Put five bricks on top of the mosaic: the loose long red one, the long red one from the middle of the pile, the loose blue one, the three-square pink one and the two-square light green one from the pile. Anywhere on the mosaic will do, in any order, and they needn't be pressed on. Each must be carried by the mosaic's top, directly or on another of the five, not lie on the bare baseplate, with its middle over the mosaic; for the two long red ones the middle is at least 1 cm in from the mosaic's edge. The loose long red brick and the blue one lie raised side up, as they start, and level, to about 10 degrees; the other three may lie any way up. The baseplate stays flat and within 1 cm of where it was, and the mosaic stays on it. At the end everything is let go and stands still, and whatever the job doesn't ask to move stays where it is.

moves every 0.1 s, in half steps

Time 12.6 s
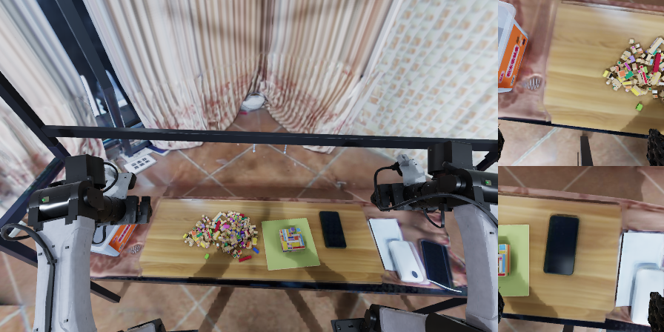C548 R601631337497586551600500506094 L422636326498590545600498509094

L506510508496502500460
L509520516492504498460
L523540531486506497460
L534556542484508497469
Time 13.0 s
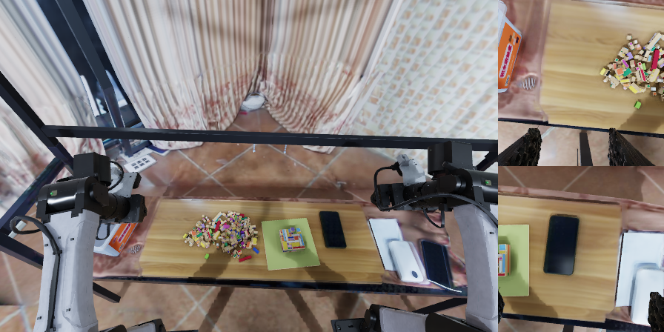C548 R601631337497586551600500506094 L425639329501592540600497506038

L538558542484508497479
L536560542486504497494
L536560544486504499500
L538560542488504499500
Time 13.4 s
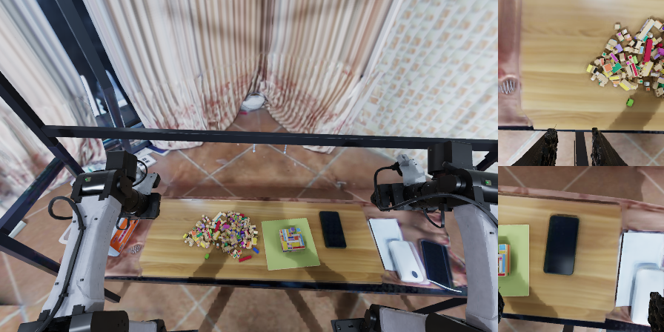C548 R601631337497586551600500506094 L432649335505595531600495500025

L542562542486504501500
L544564540486502501500
L546562540486502503500
L548566538486502503500
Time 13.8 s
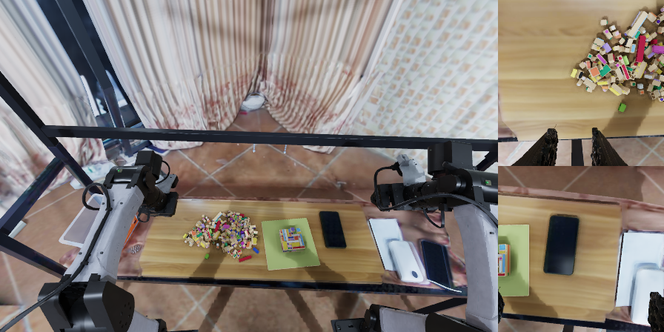C548 R601631337497586551600500506094 L440659341506597523600495495025

L548566536486502503500
L549566532484502503500
L551566530484504505500
L553564528484504505500
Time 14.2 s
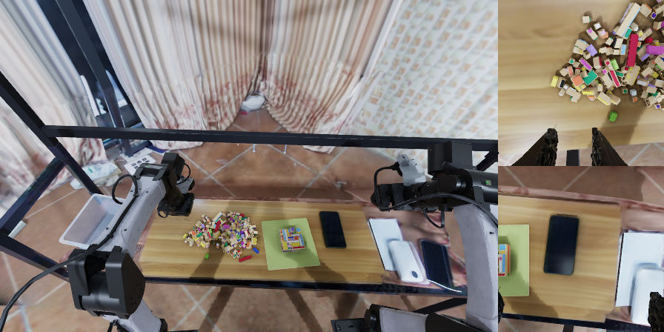C548 R601631337497586551600500506094 L448670345506599513599495490025

L557558529486504505500
L557554531490504508500
L557552533492504508500
L555554531492504508500
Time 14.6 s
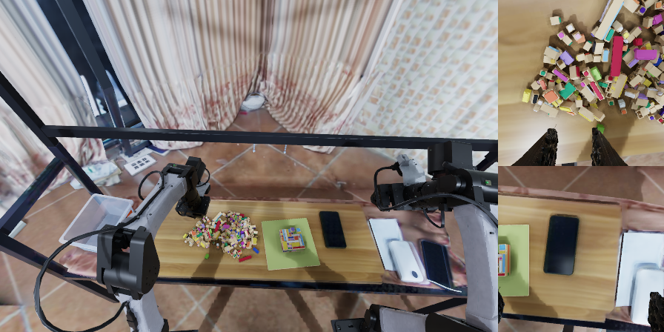C548 R601631337497586551600500506094 L458681349504600505599496485025

L541542526494500506500
L533540522494500506500
L527534517496500506500
L527534515496502508500
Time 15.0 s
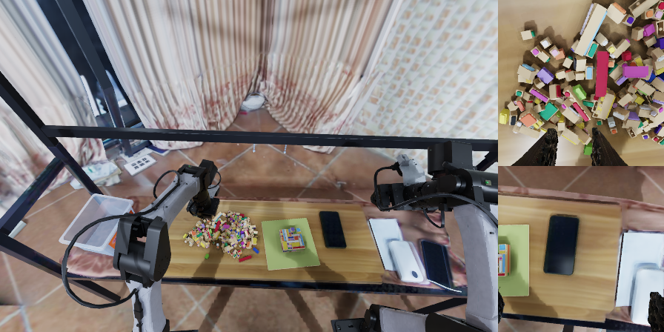C548 R601631337497586551600500506094 L464688351503600501598497483025

L525532513494502506500
L522526511496502506500
L514522511
L510518506498502504500
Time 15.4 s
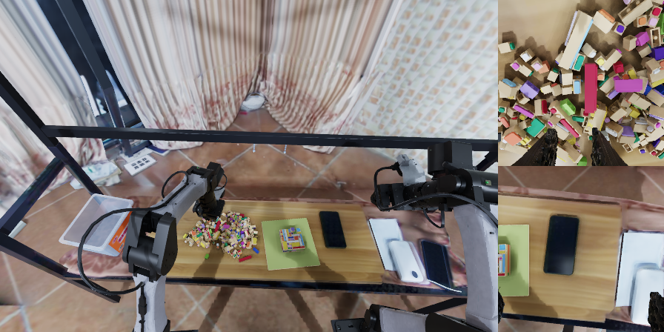C548 R601631337497586551600500506094 L467693353502600500598498481025

L508518504
L506520502
L506520500498504504500
L506520498498502504500
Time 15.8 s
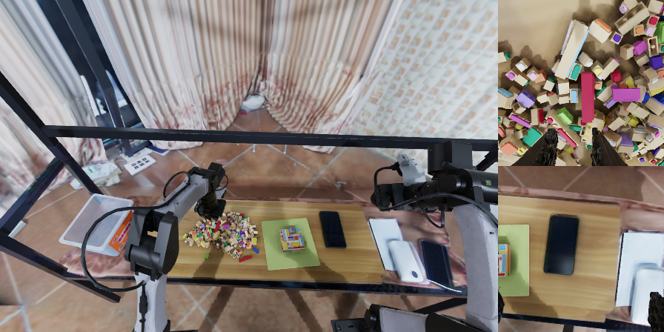C548 R601631337497586551600500506094 L468694354503600501598498480025

L504522494496502506500
L500522492494502506500
L499522488494502506500
L497520488492502506500
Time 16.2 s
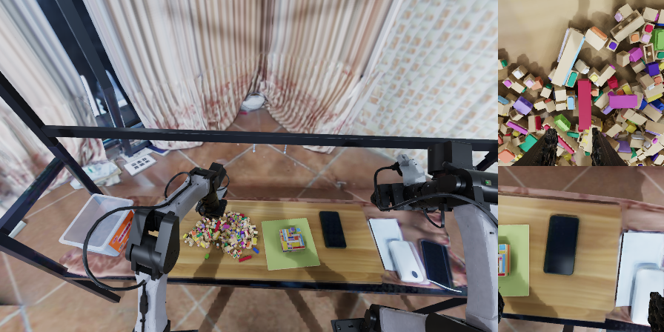C548 R601631337497586551600500506094 L469695355503600502598498480025

L497518486492500506500
L497514488494500506500
L497514488494500506500
L497514488494502506500
L497514486492502506500
L497514486492502506500
L497514486492500506500
L497514486492500506500
L497514486492500506500
L497514486492502506500
L497524484492500508500
L499530482492500508500
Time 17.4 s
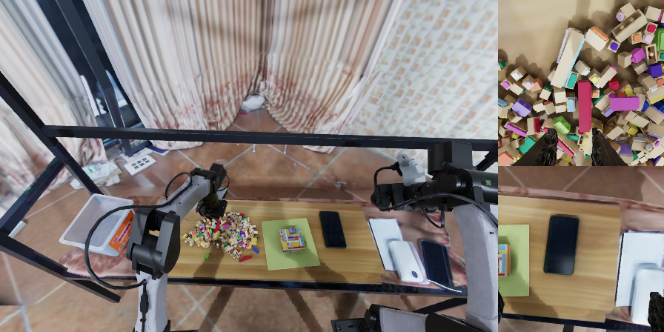C548 R601631337497586551600500506094 L469696355502600501598498479025

L501536480492498508500
L503538482492496508500
L503540484492496506500
L503540486494494506500
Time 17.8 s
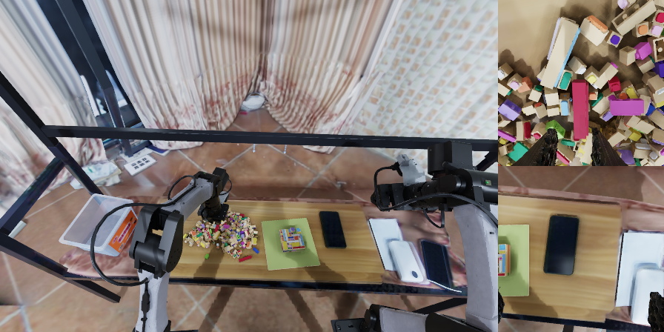C548 R601631337497586551600500506094 L470700353501600499598499479025

L503540488494494506500
L503538488494494508500
L502530492496496506500
L498528490496496506500
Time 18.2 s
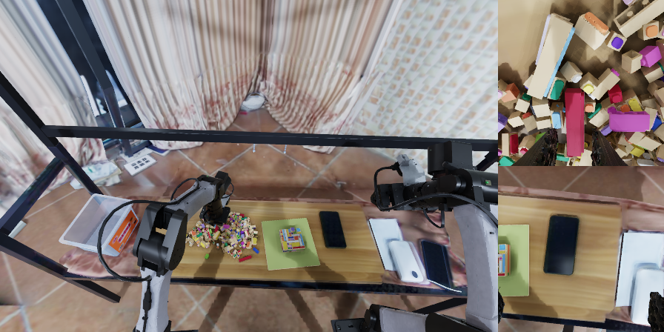C548 R601631337497586551600500506094 L471704352500600498598500481025

L496526492496496506500
L496526492496498506500
L496522492494498504500
L496516490494498504500
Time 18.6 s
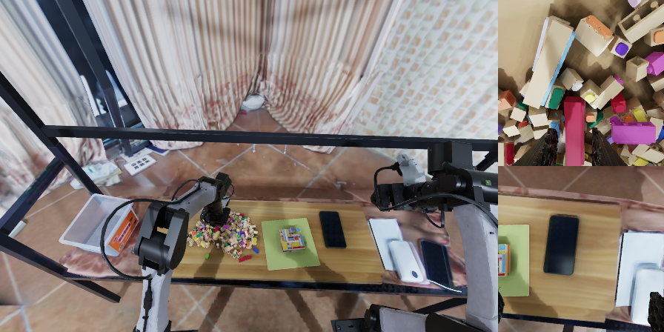C548 R601631337497586551600500506094 L471707353499600498598500481025

L498510496498498502500
L500504500502498498500
L502502504
hold
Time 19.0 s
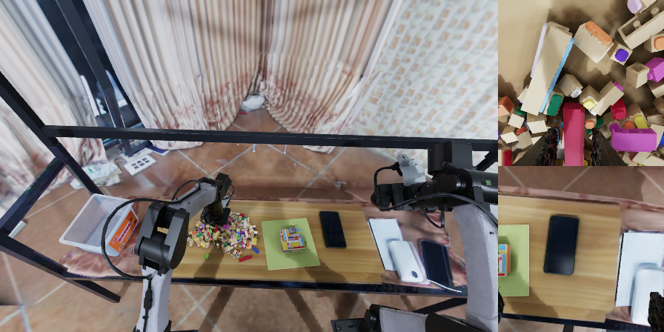C548 R601631337497586551600500506094 L471707353499600499598500481025

hold
hold
hold
L498498498500498498495
L498498498500498498495
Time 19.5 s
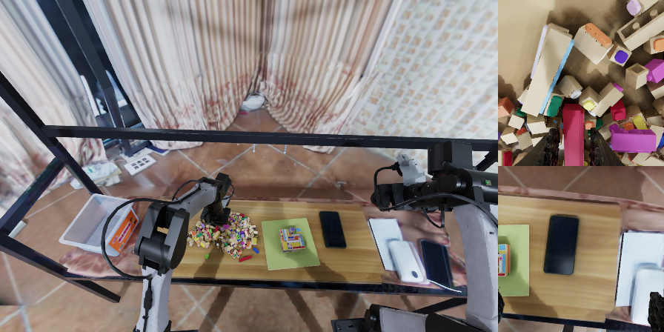C548 R601631337497586551600500506094 L471707353500600499598500481023

L498498498500498500494
L500498498500498500494
L500498496500498500494
L498498498500498500494
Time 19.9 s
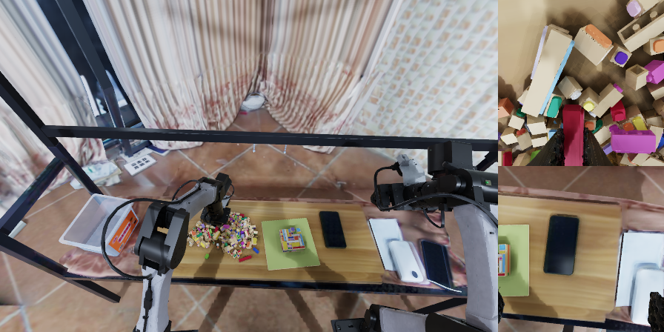C548 R601631337497586551600500506094 L471707353500600499598500482013

L498498498500500500495
L498498498500500500495
L498498498500500500495
L498498498500500500495
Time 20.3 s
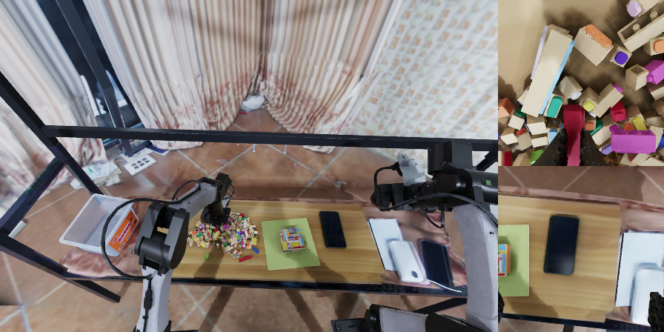C548 R601631337497586551600500506094 L471707353500600499598500482010

L498498498500500500495
L500498496500500500507
hold
hold
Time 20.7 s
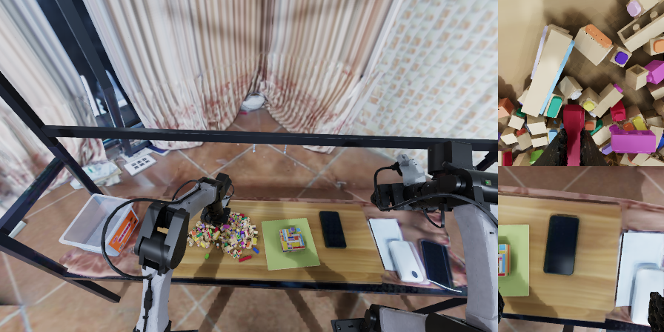C548 R601631337497586551600500506094 L471707353500600499598500482011

hold
hold
hold
hold
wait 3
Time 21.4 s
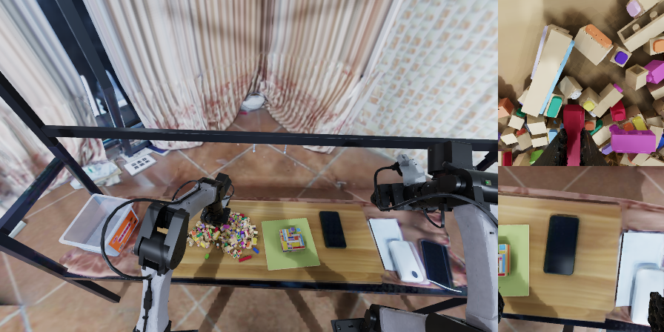C548 R601631337497586551600500506094 L471707353500600500598500482011

hold
L500484502502500498500
L502468504506500496500
L502444510512500495500
L505420514518500493500
L509410516518500493500
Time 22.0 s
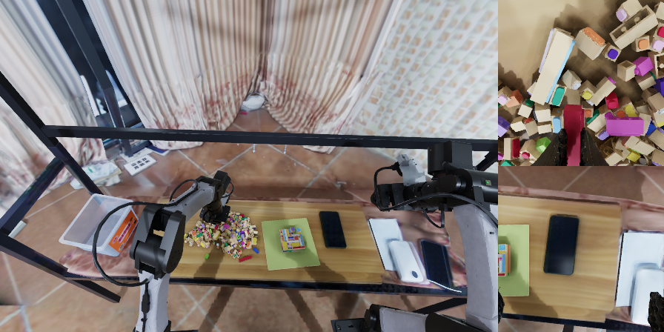C548 R601631337497586551600500506094 L471702354502600505598499482011

L509412512514498495500
L534426508508492496500
L560430507504484494500
L560442503502486496500
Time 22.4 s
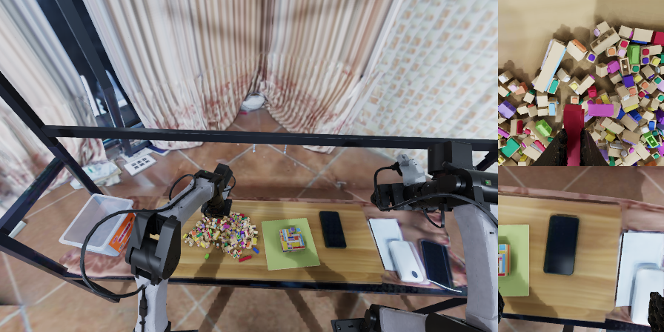C548 R601631337497586551600500506094 L476692356504599510599498486011

L570454495500484496500
L571470487494480498500
L577478486492476498500
L587490482492476498500
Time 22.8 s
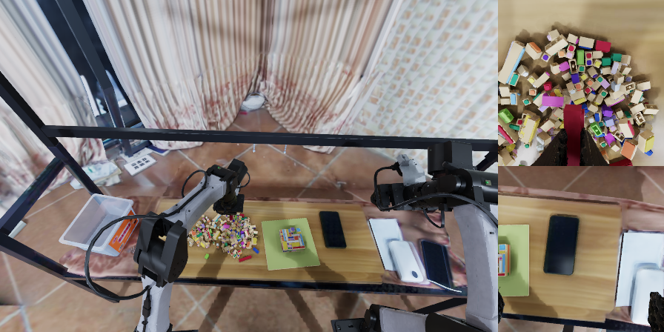C548 R601631337497586551600500506094 L488685355506599513600495493011

L585504476490474498500
L581510474490474498500
L581510474490474498500
L583508474492472498500
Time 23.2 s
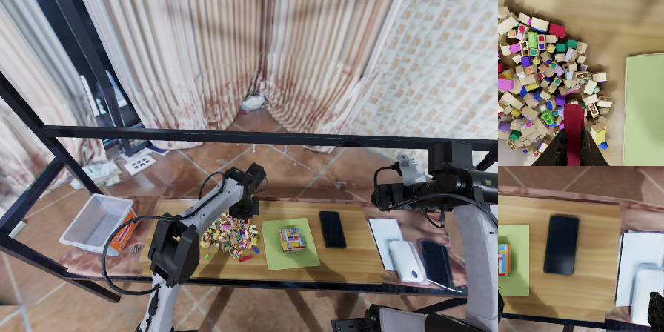C548 R601631337497586551600500506094 L501685351506599511600493503011

L583506472492474498500
L586508466492474498500
L584508462490474500500
L582510462490474500500
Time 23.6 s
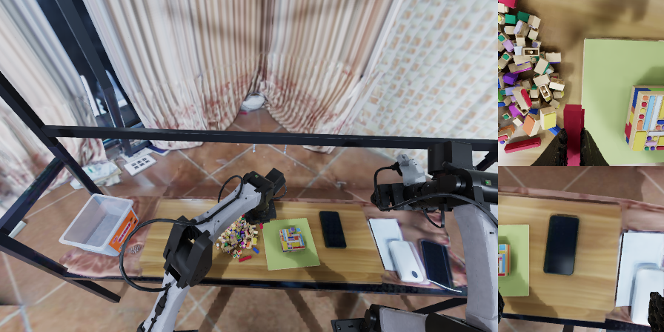C548 R601631337497586551600500506094 L515685346508599510599491514011

L580512458490472500500
L576518453490472500500
L572518453490474502500
L552518466492480502500
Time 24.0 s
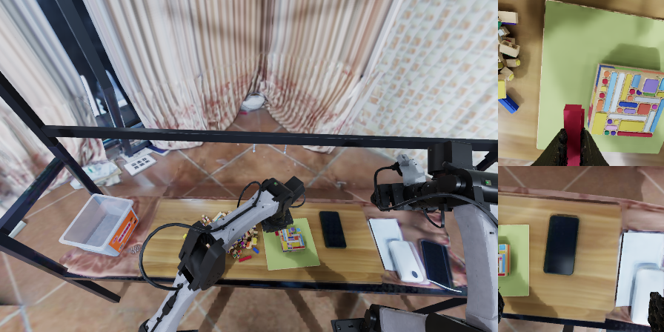C548 R601631337497586551600500506094 L526685340508599509597490524011

L543524472492480502500
L533530478492480502500
L535532482492482502500
L535530480492484502500
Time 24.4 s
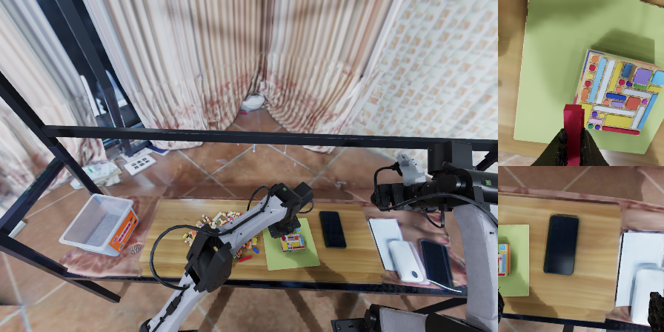C548 R601631337497586551600500506094 L532688336508599508594490533011

L531526481494488502500
L523524485494490502500
L518526491496490502500
L516528495496490502500
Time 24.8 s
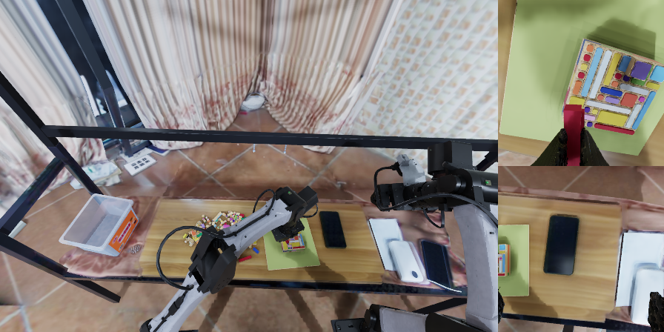C548 R601631337497586551600500506094 L535690335507599507592490538011

L518532495496490500500
L518530495496494500500
L518530497
L516534497
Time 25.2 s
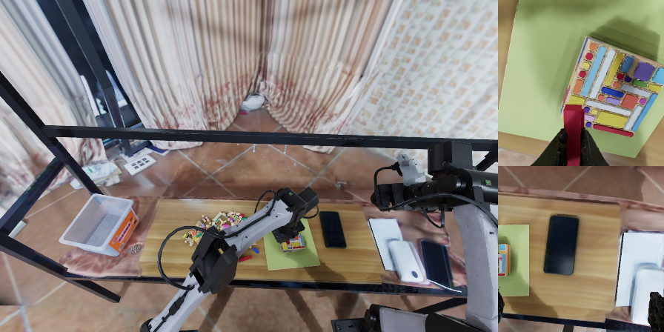C548 R601631337497586551600500506094 L535690334507600507590491542011

L516532499
L514532497
L514530497
L514530497
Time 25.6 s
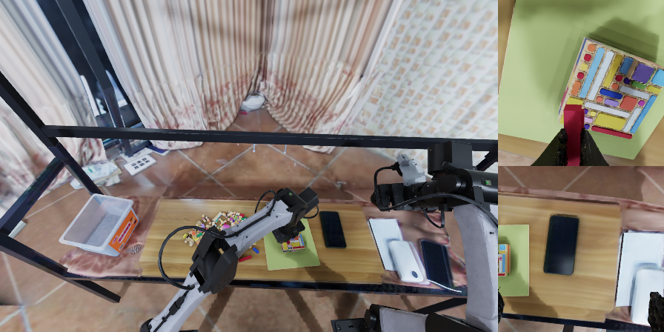C548 R601631337497586551600500506094 L535691334507599507590490542011

L514528497
L514528497
L514528497
L514528497
L514528497
L514526497
L514526497
L514526497
L514526497
L514526497
L512522499
L510510500
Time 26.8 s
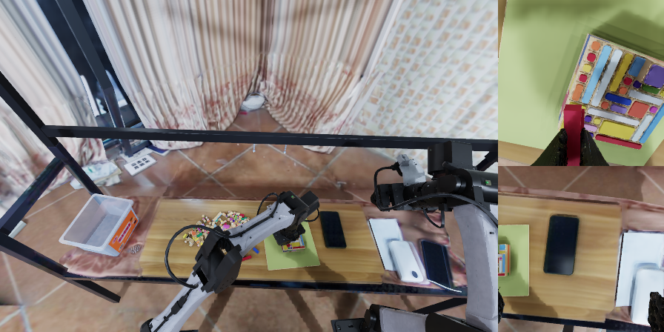C548 R601631337497586551600500506094 L536695333505600505591493542011

L510496504
L508490504
L506490504
L506490504
L506490504
L506490504
L506490504
L506490504
L506490504
L506490504
L512496505
L520502505
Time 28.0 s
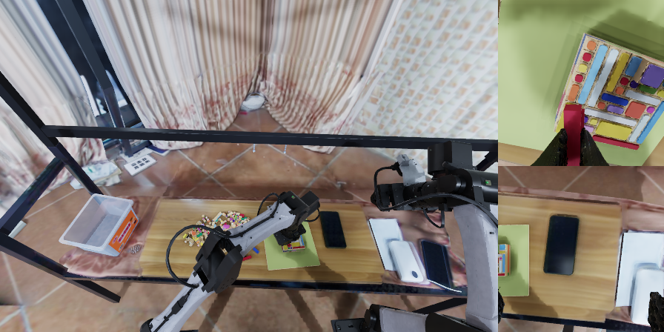C548 R601631337497586551600500506094 L537695334506600505590492542011

L520510503502498496500
L516518499
L512518499
L508522500
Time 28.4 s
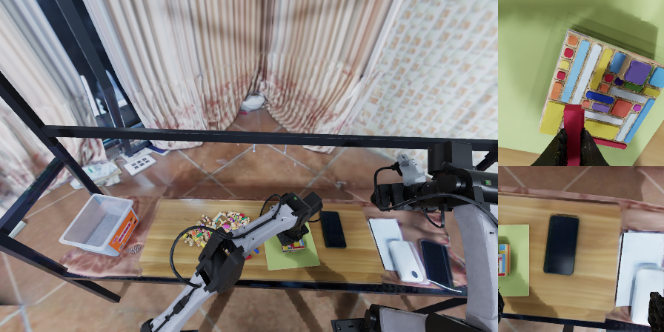C548 R601631337497586551600500506094 L540697334508599507590490542011

L506526502
L504520502
L504512502
L502506500
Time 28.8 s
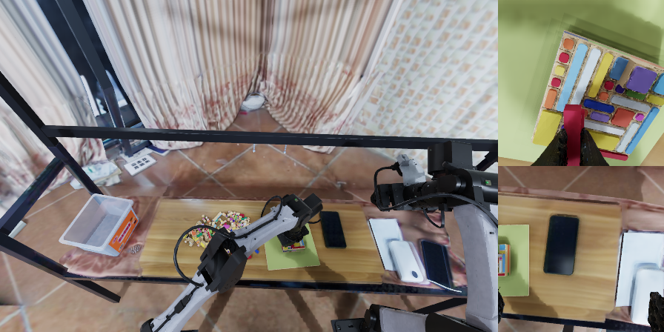C548 R601631337497586551600500506094 L540699334508599507590490543011

L498506498
L494506496498500502500
L494508496
L492506494
